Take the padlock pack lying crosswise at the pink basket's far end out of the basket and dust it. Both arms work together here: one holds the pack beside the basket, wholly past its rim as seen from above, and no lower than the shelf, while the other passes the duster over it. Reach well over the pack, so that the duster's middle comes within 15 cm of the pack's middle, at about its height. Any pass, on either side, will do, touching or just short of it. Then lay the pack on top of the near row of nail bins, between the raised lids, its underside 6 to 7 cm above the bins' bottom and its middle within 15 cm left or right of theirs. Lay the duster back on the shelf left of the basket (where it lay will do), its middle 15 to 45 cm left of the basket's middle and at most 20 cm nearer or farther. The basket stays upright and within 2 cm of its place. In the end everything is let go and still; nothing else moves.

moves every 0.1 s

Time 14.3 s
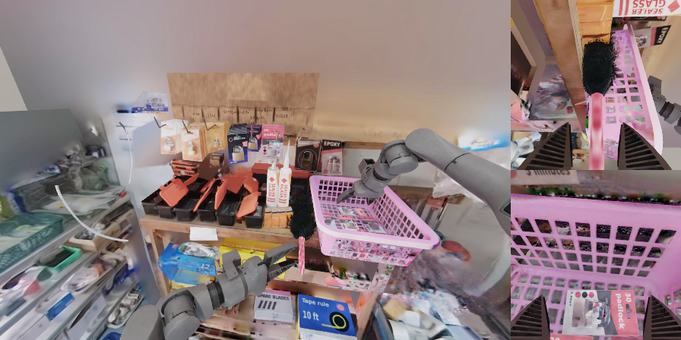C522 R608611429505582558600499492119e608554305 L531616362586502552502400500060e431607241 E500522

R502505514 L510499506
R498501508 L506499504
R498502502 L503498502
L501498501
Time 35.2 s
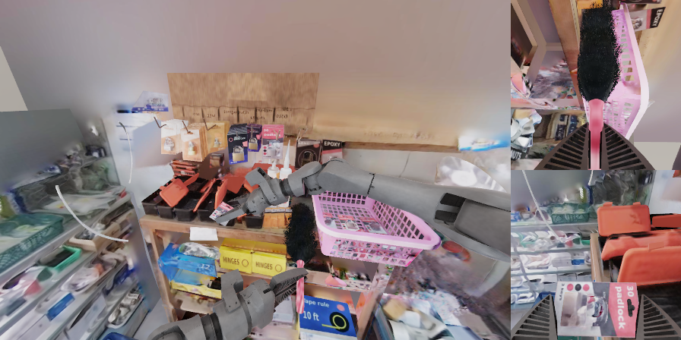C522 R470600396417551522525500597101e595559312 L534613343586503551503400500012e409596234 E500522

R502496543e470500515 L511497549e519517540
R501496540e468500514 L511498548e520515540
R499499531 L511499540
R500499526 L509500533
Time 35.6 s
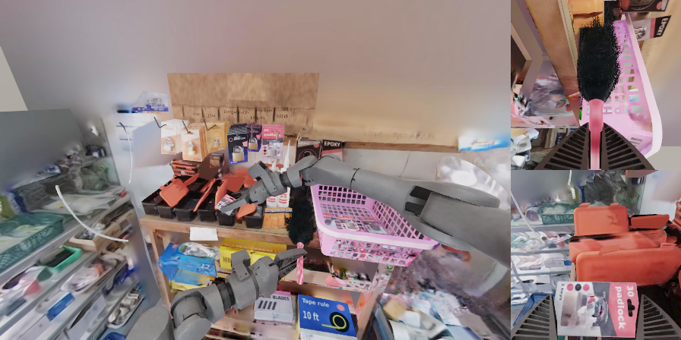C522 R472600410417551522525500597101e584559318 L538614361586502552503400499012e415601248 E500522

R500500517 L506503521
R499501510 L503503513
R499501504 L502504506
R500500503 L502503503
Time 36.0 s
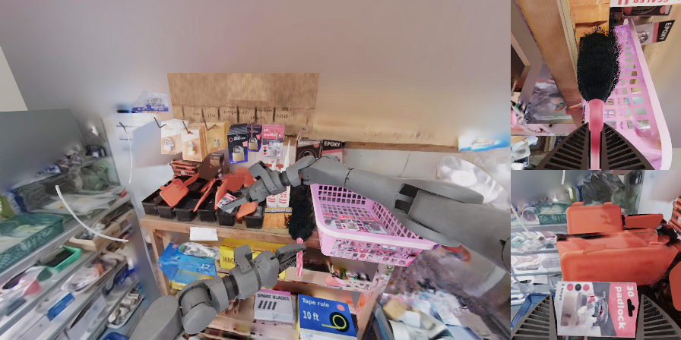C522 R472601414416550522526500597101e580558319 L539615366585502552503400499012e417602254 E500522

L502502500
L502500499
L501500498
L501500498
L501500498
L501500498
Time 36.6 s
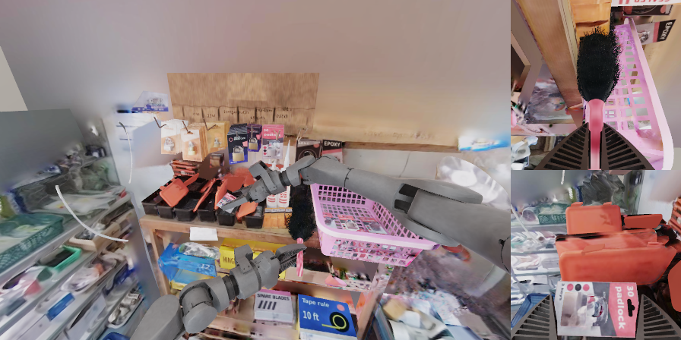C522 R472601414416550522526500597101e580558319 L540615366586502552503400499012e417602254 E500522

hold
hold
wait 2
R500500500500500501517 L500500500500500500540
R500500500500500501517 L500500500500500500540
